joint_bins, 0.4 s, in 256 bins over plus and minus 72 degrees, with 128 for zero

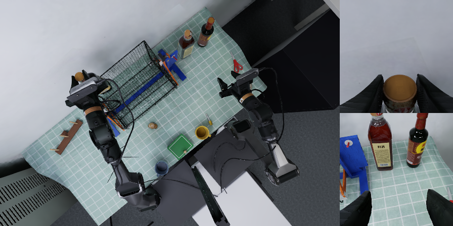R joints -15 43 -46 1 42 -1, 246 -346 287, 79 -17 -59, -21 -98 0, 59. L joints -24 119 -145 14 45 -15, 557 102 454, 95 -18 -26, -19 -98 1, 32. Camera 252 -44 1085, 3 -2 -100, -63 -78 0

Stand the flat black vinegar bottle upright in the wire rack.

128 128 128 128 128 128 154 129 124 144 129 119 125 0
